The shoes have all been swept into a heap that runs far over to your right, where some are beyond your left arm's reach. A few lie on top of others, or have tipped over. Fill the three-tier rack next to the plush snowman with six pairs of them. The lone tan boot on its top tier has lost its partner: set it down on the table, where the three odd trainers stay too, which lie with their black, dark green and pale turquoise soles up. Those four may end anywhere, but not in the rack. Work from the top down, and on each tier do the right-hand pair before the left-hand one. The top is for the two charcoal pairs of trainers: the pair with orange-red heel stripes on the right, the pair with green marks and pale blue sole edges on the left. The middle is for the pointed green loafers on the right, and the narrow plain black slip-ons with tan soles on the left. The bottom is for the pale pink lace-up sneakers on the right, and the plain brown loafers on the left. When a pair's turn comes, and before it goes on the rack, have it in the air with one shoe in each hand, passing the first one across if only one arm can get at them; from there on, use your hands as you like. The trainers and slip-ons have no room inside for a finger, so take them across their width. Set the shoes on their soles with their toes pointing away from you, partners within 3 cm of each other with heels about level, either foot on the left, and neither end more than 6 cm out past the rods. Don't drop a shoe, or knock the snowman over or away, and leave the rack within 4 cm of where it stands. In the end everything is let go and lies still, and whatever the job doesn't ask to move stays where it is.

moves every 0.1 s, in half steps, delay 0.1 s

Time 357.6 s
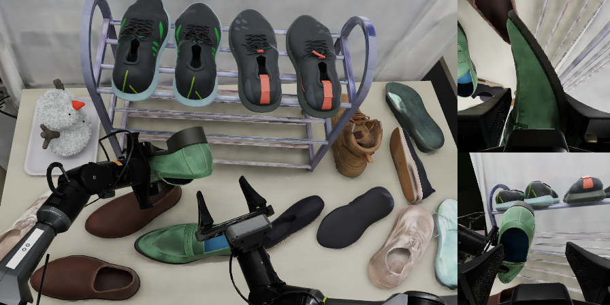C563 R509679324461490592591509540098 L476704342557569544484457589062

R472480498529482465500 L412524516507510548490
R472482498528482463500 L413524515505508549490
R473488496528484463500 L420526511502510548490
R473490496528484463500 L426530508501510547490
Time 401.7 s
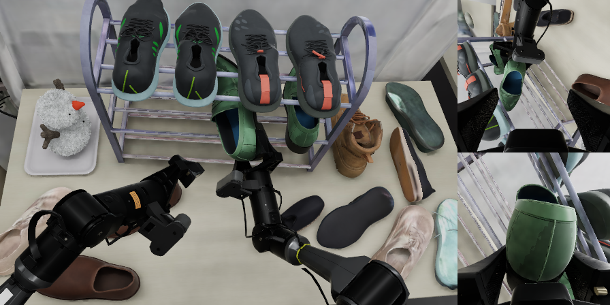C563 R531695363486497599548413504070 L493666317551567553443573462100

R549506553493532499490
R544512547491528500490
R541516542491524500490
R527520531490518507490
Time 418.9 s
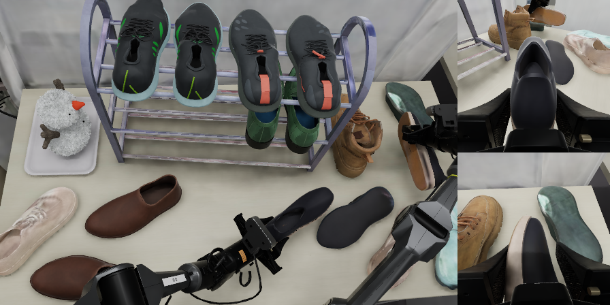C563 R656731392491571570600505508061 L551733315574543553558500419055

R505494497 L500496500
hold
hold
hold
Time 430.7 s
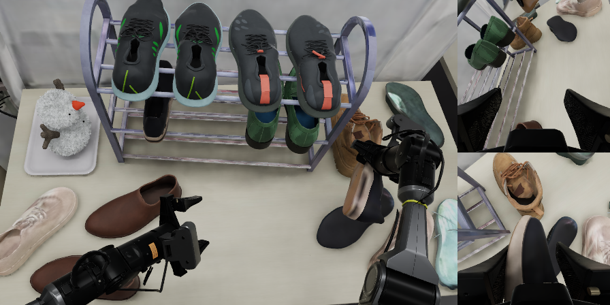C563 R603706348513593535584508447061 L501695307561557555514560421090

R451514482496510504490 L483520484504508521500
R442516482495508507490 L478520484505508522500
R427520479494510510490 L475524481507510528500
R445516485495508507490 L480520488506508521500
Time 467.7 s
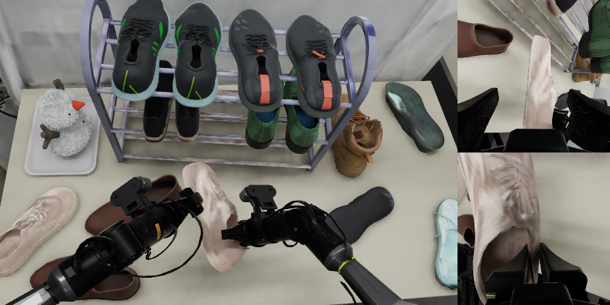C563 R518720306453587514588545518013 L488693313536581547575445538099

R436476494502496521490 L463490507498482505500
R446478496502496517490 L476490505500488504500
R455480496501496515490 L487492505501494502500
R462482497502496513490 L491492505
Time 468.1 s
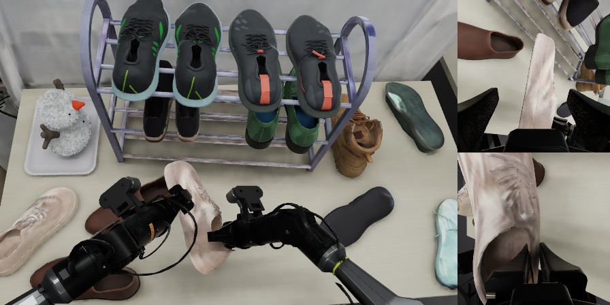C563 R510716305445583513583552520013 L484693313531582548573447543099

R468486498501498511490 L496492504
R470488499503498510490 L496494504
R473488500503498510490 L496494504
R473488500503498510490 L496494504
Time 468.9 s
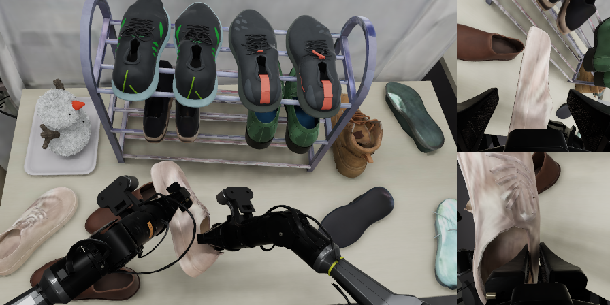C563 R504714303441579512580556521013 L483692314530582549573447544099

R489494505
R489496505
R491496505
R491496505
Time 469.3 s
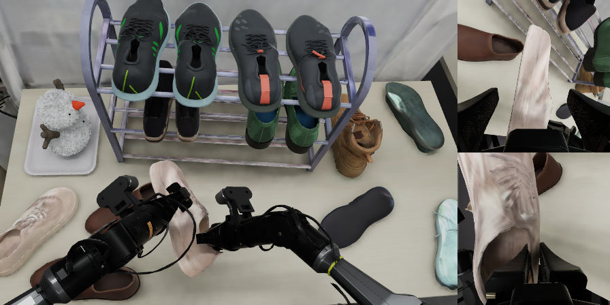C563 R503713303440579512579557521013 L483691314530582549573447544099

R493496504
R495498503
hold
hold
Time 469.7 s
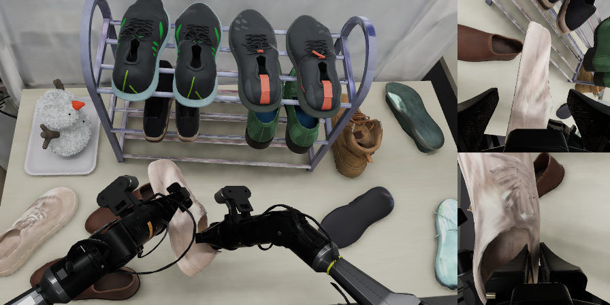C563 R502713304439578513579558522013 L483691314530582549573447543099

hold
hold
L503508505496500504500
L504514512492502506500
L506524517487502509500
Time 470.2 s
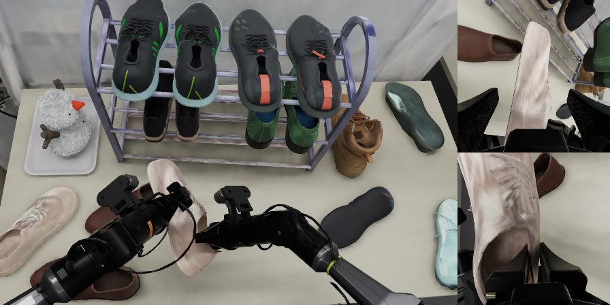C563 R502713304439578513578558523013 L483691315529582549574448543099

L511534517485504510500
L514542518486504507500
L516546519489502505500
L512534514494500501500
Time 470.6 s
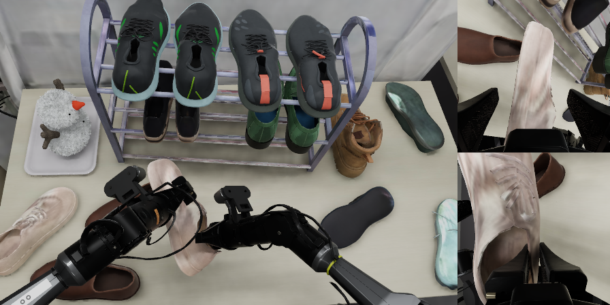C563 R502713304439578513578558523013 L484697318525587542577456546099

L515530512
L516528514
L515532512
L512534510
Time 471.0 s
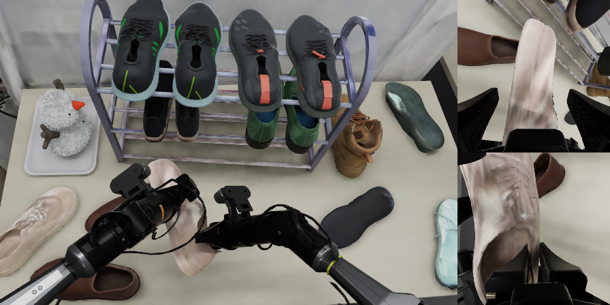C563 R502713304439578513578558523013 L486700321525587543577455545099

L508532507
L507530505
L507530505
L507530505
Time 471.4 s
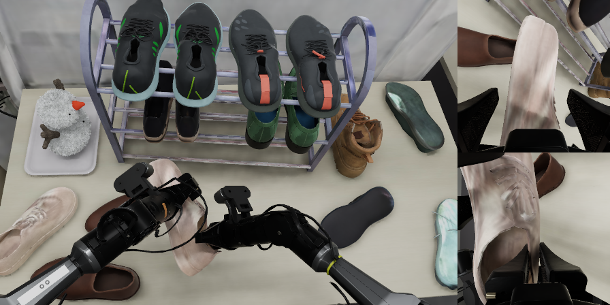C563 R502713304439578513578558523013 L486703322525587542577455545099

L507528505
L505522502
L504518500
L504514498497500499460
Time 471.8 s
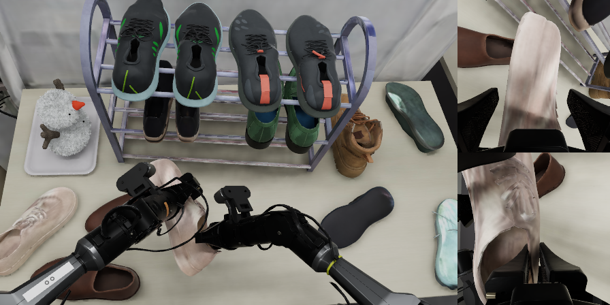C563 R502713304439578513578558523013 L487704323525587542577455545099

L503514496496500500460
L503514496497500499460
L503514496497500499460
L503512496497500499460
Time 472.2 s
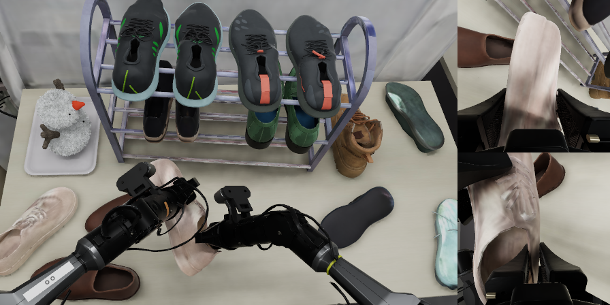C563 R502713304439578512579558522013 L487705323525587542577455545065

L503510496497500499460
L504508498498500501460
L502508499
L502506499
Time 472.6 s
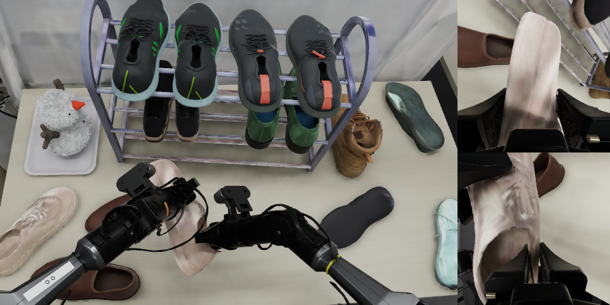C563 R502714304439579512579557522013 L487705323526587542577455545065

L500506500
L499506498
L499504498
R499496498 L499504498
L499504498
hold
R500496500
hold
R500496500501500502524
R498496501501500502524
R499500498500500500518
R505522493495500494500 L503474505506500495490
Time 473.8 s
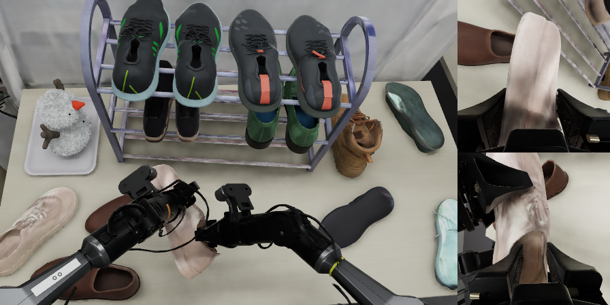C563 R501709305436575516576560524035 L486711322521590538578461548065

R507528492492498493500 L509462509509502491490
R507526492492498493500 L509464509509502491490
R507524492494498492500 L506468508508502494490
R519508488495498494500 L505476506506500495490
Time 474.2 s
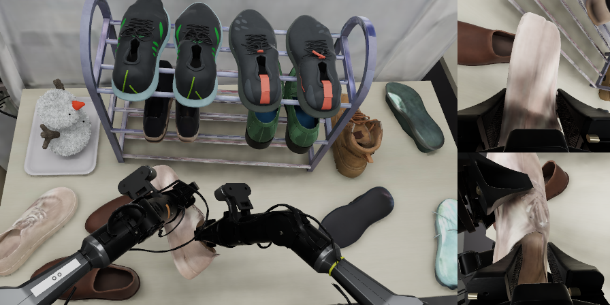C563 R501710305437576515577559523036 L486709323523589539578459547065

R528486488496500496500 L504486504
R538464487 L489496510500494496490
R546448490 L475500517497490495490
R543436496501500502540 L455506523492480493490
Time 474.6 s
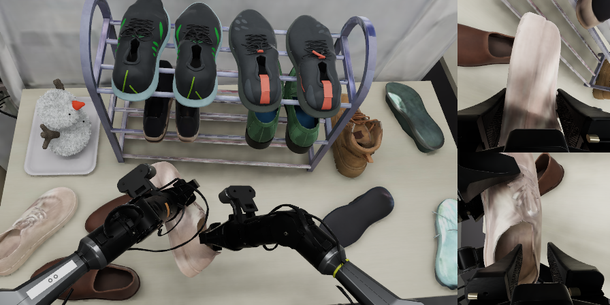C563 R506708302439578512579558522036 L486707324525588541576456548065

R538432499504502503540 L441512525487474491490
R513436507505508509540 L427518528484470490490
R488440515505514515531 L419522525483466488490
R463440528505520522518 L419522521481464485490
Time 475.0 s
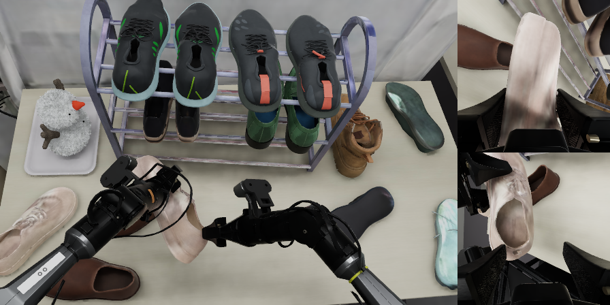C563 R510700304438577515578560519094 L476707330524588540564454562065

R446432539506528530506 L424520514480466483490
R455444534506522526500 L451516505486478489490
R455448534505522527500 L460512500487480488490
R455450532504520525500 L465510497488480486490
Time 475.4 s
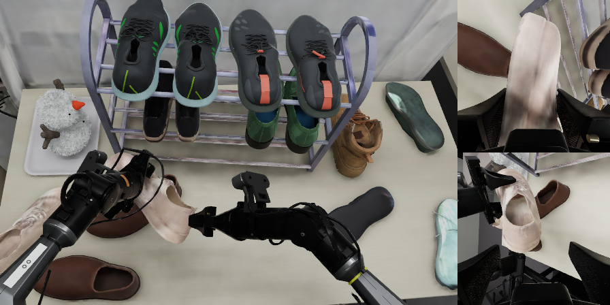C563 R503693308431568525572568512099 L466707333525588540548453574065

R457448531504520525500 L467510497487482484490
R463450528503518523500 L474504497489484483490
R467454523502516521500 L484502495490486485490
R471460519501512520500 L490502494490488485490
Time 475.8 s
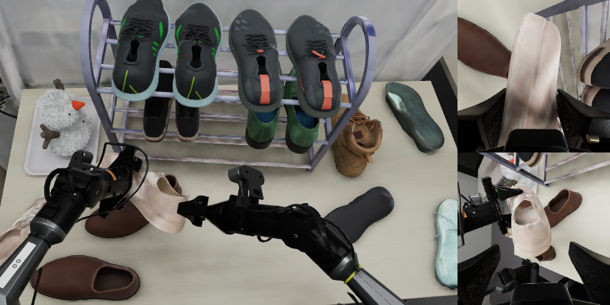C563 R496687312427561531565575506099 L461706335529587540535451580065

R477464516502510517500 L494502492491490487490
R480468514501508515500 L496504493493492490490
R486474512501506511500 L499500494495494489490
R491478509502504508500 L501496493494494488490
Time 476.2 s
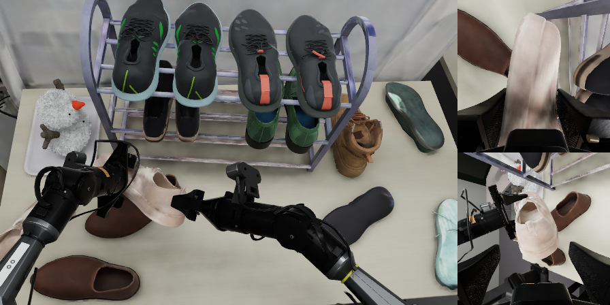C563 R494684313425557534561579503099 L461704335532586540528451582065

R495480507504504507500 L504492494495492485490
R496482509503502505500 L505492493495492485490
R497482508503502505500 L505496493495496489490
R496484506503502505500 L504500494495498494490
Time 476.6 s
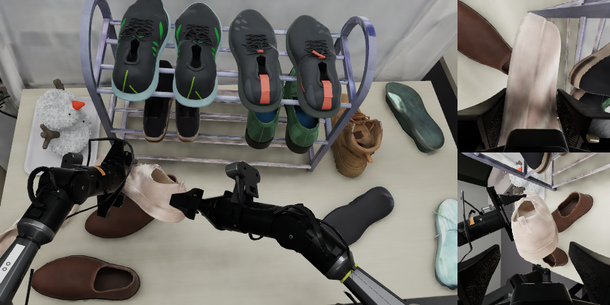C563 R493684313424556534560580503099 L461702335537583541521449584065

R497486504 L502504495496498496490
R498490505 L502504495
R500492504 L502504495
R501496502 L502504495
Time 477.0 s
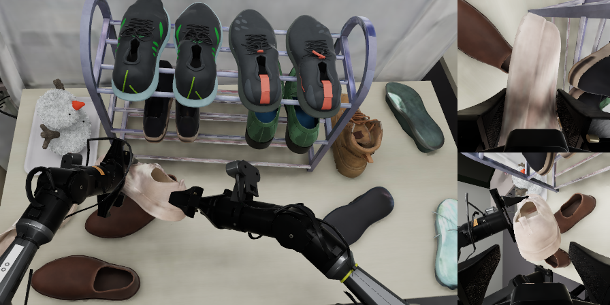C563 R493682314424554535559581503099 L461702335537583541520449584065

L502504495
L502504495
L500504496
L499504498
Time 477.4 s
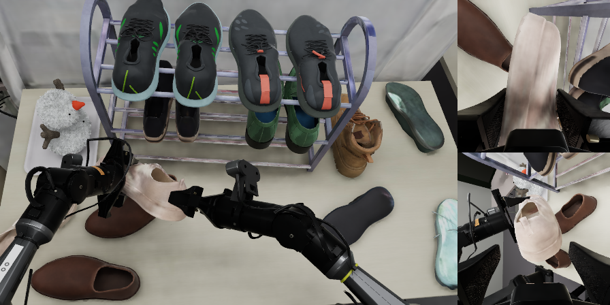C563 R493682314424554535559581504099 L461702335538583541519450585065

L499504498
R496510506503498496500 L499504498
R492518511506496495500 L499504498
R484528517508494494500
R479532520507494492500
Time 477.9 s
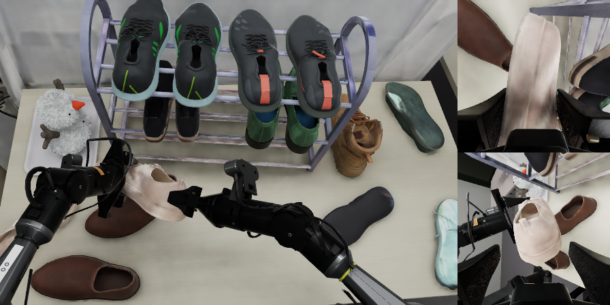C563 R492684315424554535560580507099 L461703334538583540519450585065

R471534519504496494500
R468532516
R474520511
R478514509
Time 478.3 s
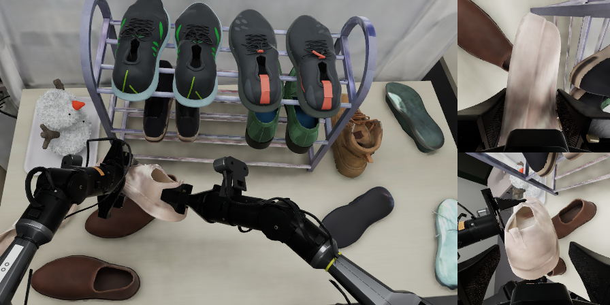C563 R488689319425556535562578509099 L461703334538583540519451585065

R479512508
R479512508
R480512505
R482510505
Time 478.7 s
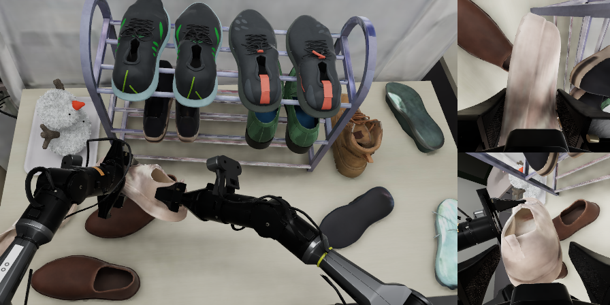C563 R485691320425556535562578509099 L461703334538583540519451585065

R482510505
R482510505
R484508504
R489506501
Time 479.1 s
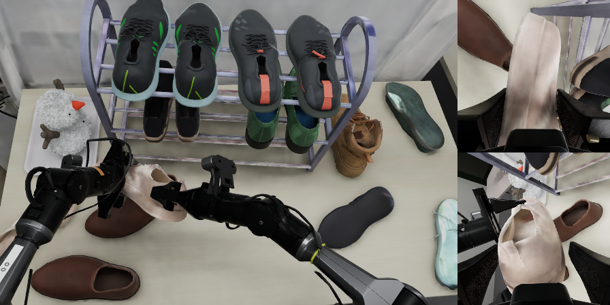C563 R483693321425556535562578509099 L461703334538583540519451585065

R494502501
R496502500
R497502499
R497502499500500500460
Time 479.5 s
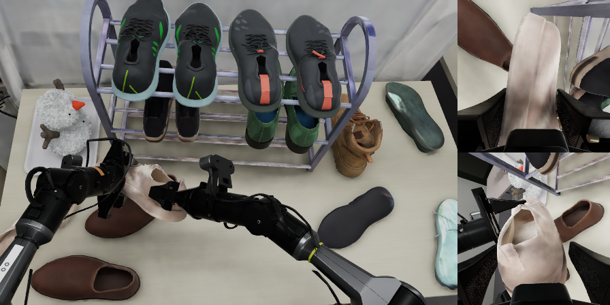C563 R482693321425556535562578509099 L461703334538583540519451585065

R497502499500500500460
R499504498500500500460
R500504500500500500460
R500504500500500500460
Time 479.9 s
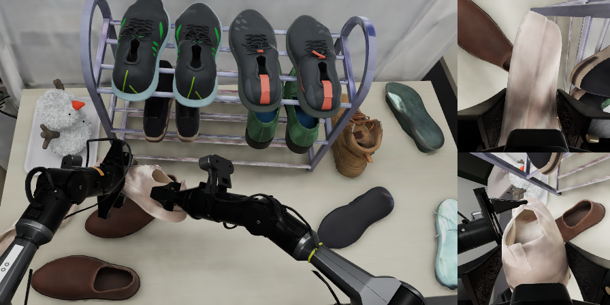C563 R482693321425555535562578509086 L461703334538583540519451585064

hold
hold
hold
hold
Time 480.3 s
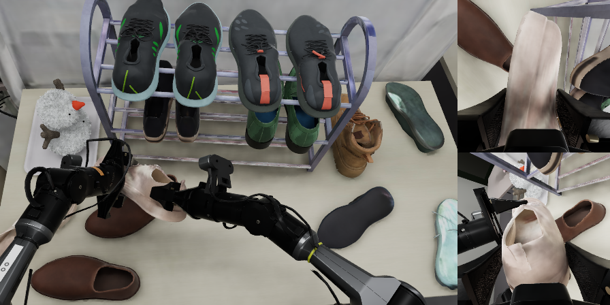C563 R482693321425555535562578509086 L461703334538583540519451585064

L500500500500500500524
L500500500500500500524
L500500500500500500519
R499482503 L500506500
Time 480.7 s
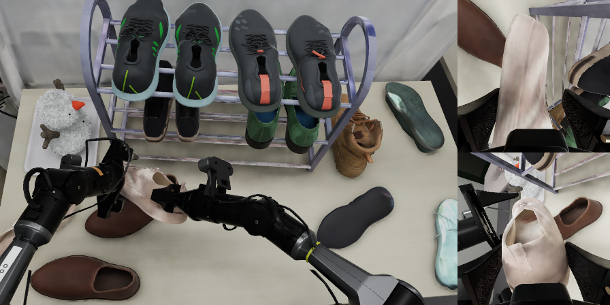C563 R482696321426558534563577508086 L461702334538583541518450584087

R498478501 L500506500
R498480501 L500506500
R498480501 L498504501
R498482501 L492488493
R498482501 L486472482
R503490505503502501490 L480456470
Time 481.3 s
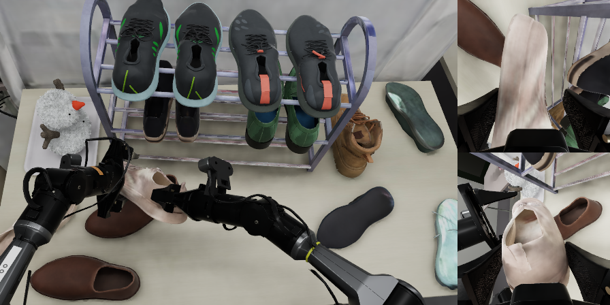C563 R482695321425557535563577509086 L461700334539582541518449584087

R506500508502504499490 L474444462
R507504505 L468448463496504506513
R504504504 L465452466497504508513
R504504504 L456478480497510517506
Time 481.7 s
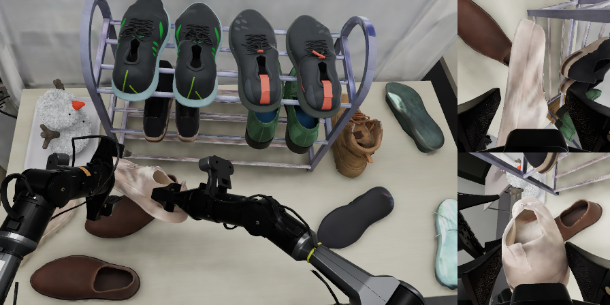C563 R482694321426557536563577509086 L457690330539582542518449584099

R504504504 L448502490500516527500
R503504505 L438522502503524537500
R503504505 L435530508503528541500
R502504504 L431536510499530543500
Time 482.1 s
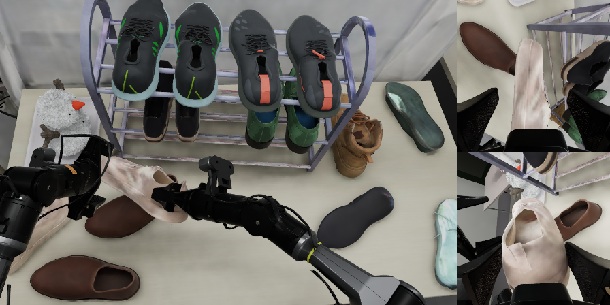C563 R482694321426557536563577509086 L449689330531586542534449579099

R502504504 L428542509498530544500
R501502502 L428544508493532544500
L428544505490534543500
L431548501488534542500
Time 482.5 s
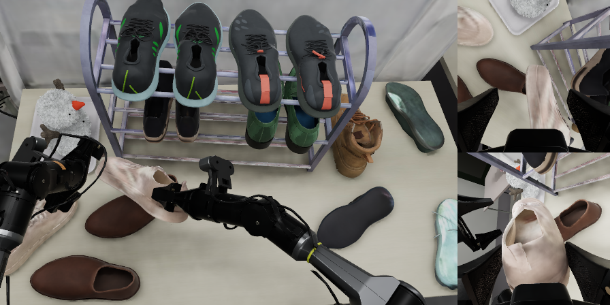C563 R482695321426557536563577508086 L438694332518591538556459572099

L432546499487534540500
L435548495483536538500
L436552490481536537500
L441556485477536534500
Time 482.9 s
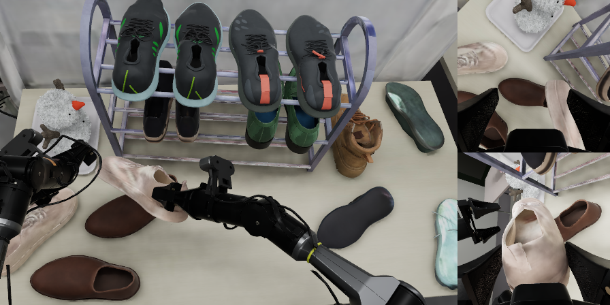C563 R482695322426557536563577508086 L428699334506594533575474561099

L442558482476538532500
L444560479473538531500
L447562475471538531500
L450560472469538527500
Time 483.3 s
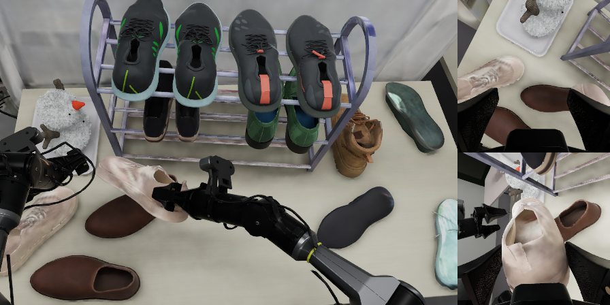C563 R483695322426557536563577508086 L420705333496597524589492545099

L451560469468540525500
L452560468467540523500
L453558465466540522500
L455558464463540521500
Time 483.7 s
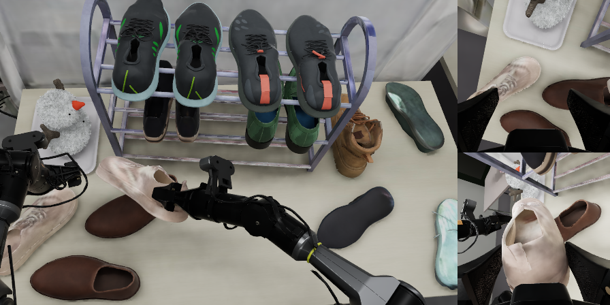C563 R483695322426557536563577508086 L413712331488598514596508525099

L456556462463540519500
L459554458463540515500
L460552455462540513500
L461552455462540513500
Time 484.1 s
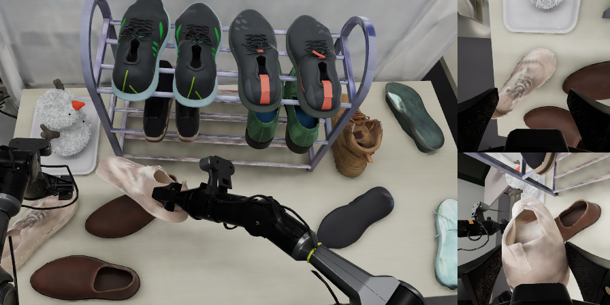C563 R483695322426557536563577508086 L406718328482598503598518502099

L461550455461540511500
L462550452460540509500
L461548450459540507500
L463546449460538505500
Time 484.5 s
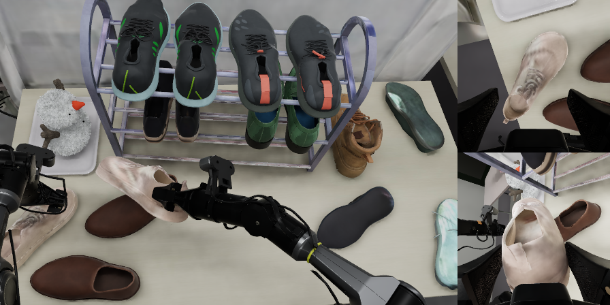C563 R483695322426557536563577508086 L401724324476597493595522477099

L468542451462536504500
L477532458468526503500
L480528461471524501500
L483526462473520500500
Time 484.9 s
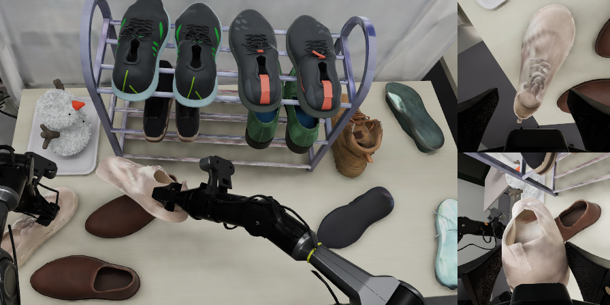C563 R483695322426557536563577508086 L397728321472595485589519459099

L483526462473518500500
L485524463476518501500
L485522463476516501500
L486522464476516501500
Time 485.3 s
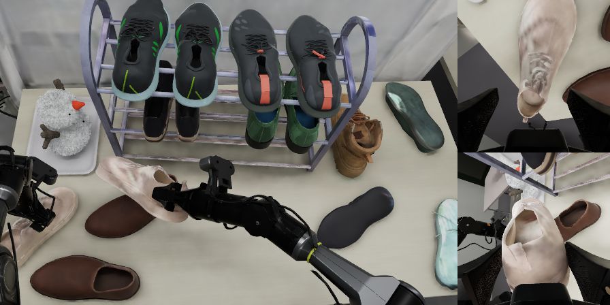C563 R483695322426557536563577508086 L395731319471594481585516450099

L486522464475514499500
L490518467479512499500
L494514470482508500500
L497512472485504501500
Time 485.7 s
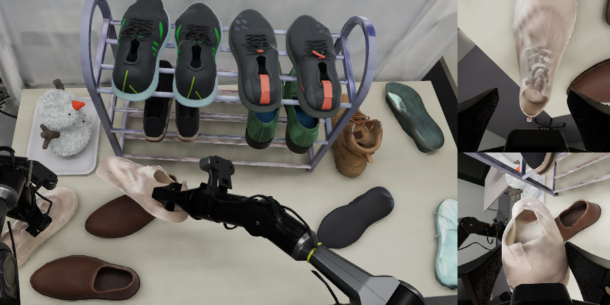C563 R483695322426557536563577508086 L393732318469593478582514444099

L498512474487502500500
L498512474487502500500
L498512474487502500500
L499508480488500499500
